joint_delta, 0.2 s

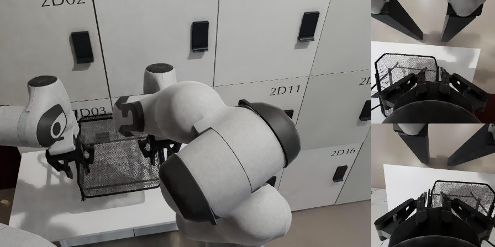R joints -9 -31 31 -160 24 128 132, 322 -122 201, -4 4 -100, -8 100 4, 38. L joints -28 -29 10 -162 1 132 111, 318 127 201, -4 -7 -100, -7 100 -6, 38. Camera -447 -60 1063, 72 -13 -68, -18 -98 0

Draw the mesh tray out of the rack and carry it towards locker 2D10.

R490532513493511536524500 L496528510492508532535500
